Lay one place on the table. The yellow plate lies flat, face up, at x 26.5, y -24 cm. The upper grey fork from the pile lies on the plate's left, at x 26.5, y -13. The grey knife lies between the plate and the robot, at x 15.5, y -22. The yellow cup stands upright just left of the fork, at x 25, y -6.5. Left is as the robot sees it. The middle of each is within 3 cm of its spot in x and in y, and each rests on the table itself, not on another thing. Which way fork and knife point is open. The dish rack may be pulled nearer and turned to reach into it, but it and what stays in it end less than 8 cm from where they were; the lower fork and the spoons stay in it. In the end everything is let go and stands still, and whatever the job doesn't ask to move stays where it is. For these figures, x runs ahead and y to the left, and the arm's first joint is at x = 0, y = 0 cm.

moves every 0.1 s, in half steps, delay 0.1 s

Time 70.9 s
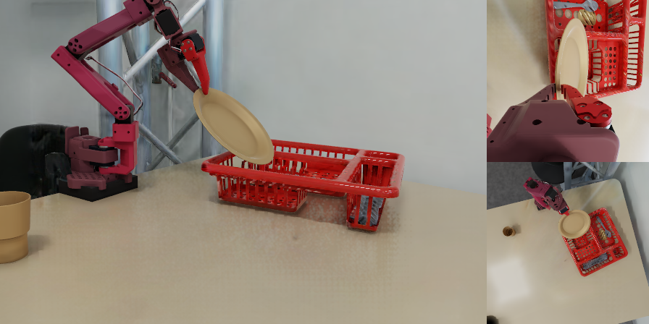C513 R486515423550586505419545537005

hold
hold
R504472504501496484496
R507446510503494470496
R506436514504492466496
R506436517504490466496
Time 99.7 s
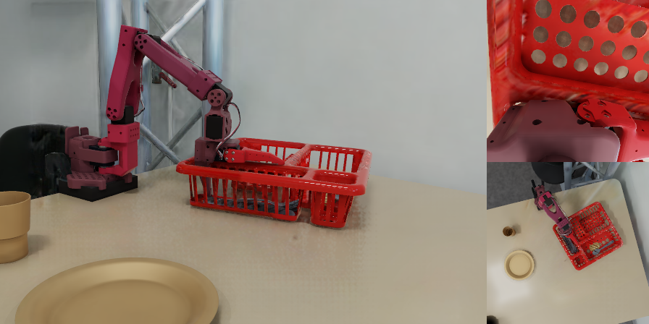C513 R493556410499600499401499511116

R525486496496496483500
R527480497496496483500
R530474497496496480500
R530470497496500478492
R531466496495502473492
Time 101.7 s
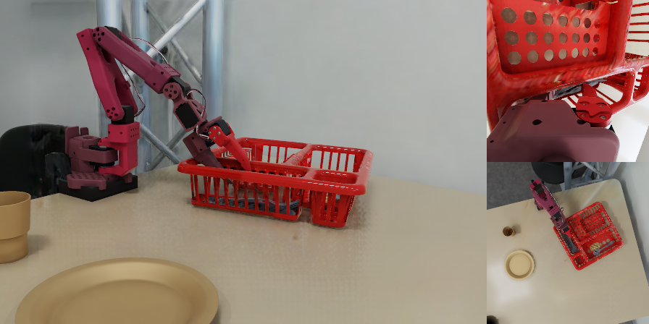C513 R501546409560579489424561524024

R531466496487494464487
R528466496490496469488
R522472496493498478500
R515464498494498480500
R510452498494498480500
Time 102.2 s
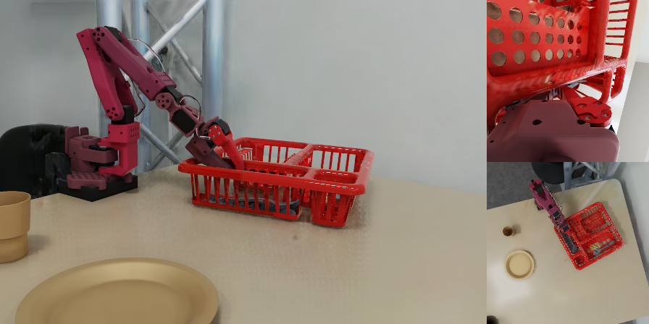C513 R504543408574566487436575518000

R503422500492498473500
R496400502492498471500
R501388501491498465500
R506382500491498462500
R508416500492498471500
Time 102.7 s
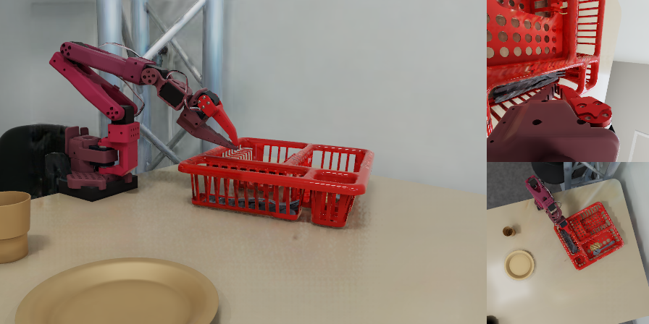C513 R501529409581556486446582516000

R507452498494498480500
R504468498497500486500
R506468500497500486500
R507466498495500485500
R506468500497500486500
R504478498497500492500
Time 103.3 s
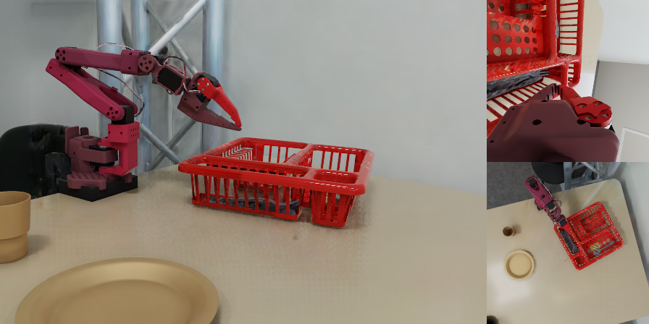C513 R502523409585550485452587514000

R501486499497500494500
R500492500
hold
hold
hold
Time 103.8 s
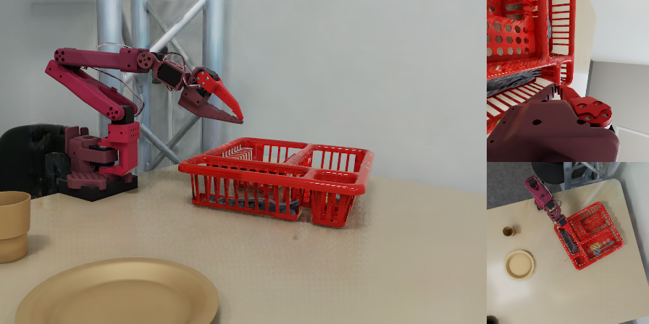C513 R502521409587547485455588513000

R488516495505504529529
R475536488511508559529
R472542486514510567540
R470542486516512569535
R471540487516512569540
R470540489518512569539
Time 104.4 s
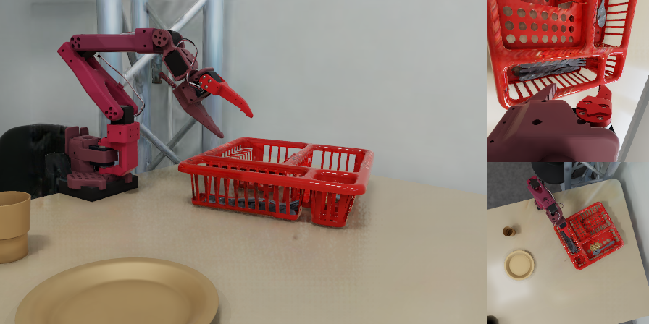C513 R495529407550586488418552524055

R468542490518512569540
R468540490520512567540
R483524492512508541526
R496508496503504511512
R499504499
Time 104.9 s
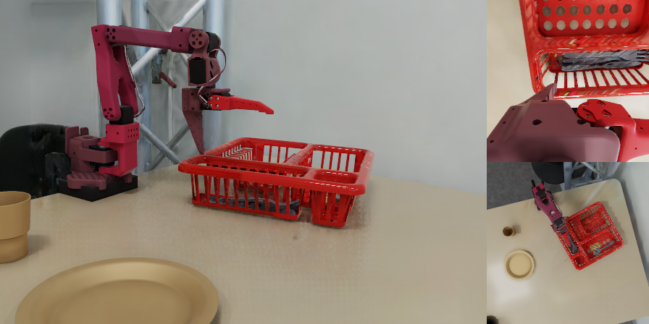C513 R489536405504600498406504534114

R499504499
R499504499
R499504499
hold
hold
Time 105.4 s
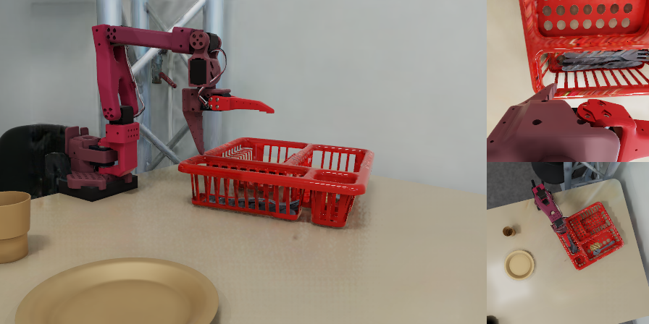C513 R489536405503600498406503535115

hold
hold
R499522499503500508500
R499542499505498515500
R499550499506498520500
R497550500506498520500
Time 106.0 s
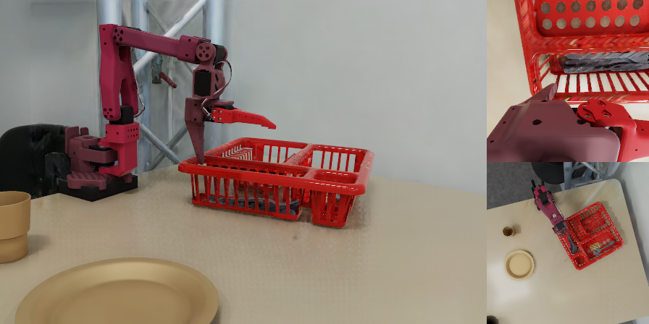C513 R489542405495600501406495535115

R499528499505498510500
R500524500502498504500
R501530499
R500530500502498504500
R497526500
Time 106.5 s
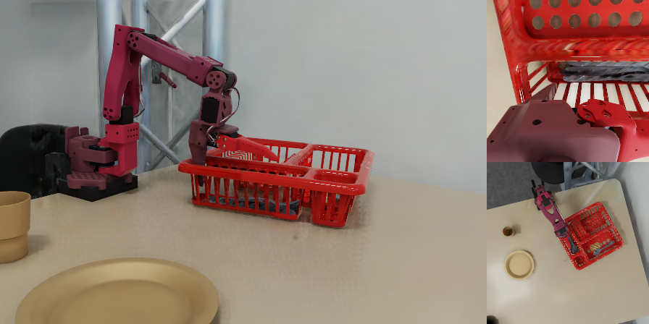C513 R489550405487599503407487535115

R500522500500500503500
R500518500
R500516500500498497500
R501516499
R499512499
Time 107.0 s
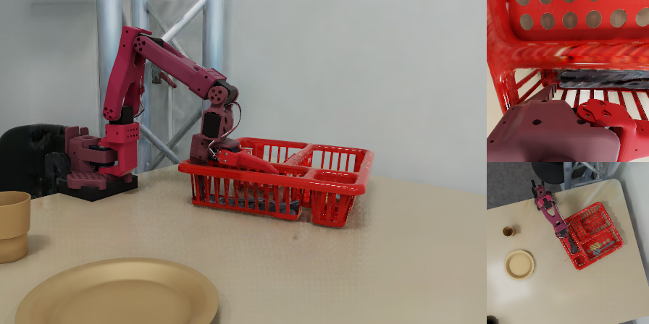C513 R489555405487599503407487534115

R500510500498500493500
R503508500495498487500
R500504500498498493500
hold
hold
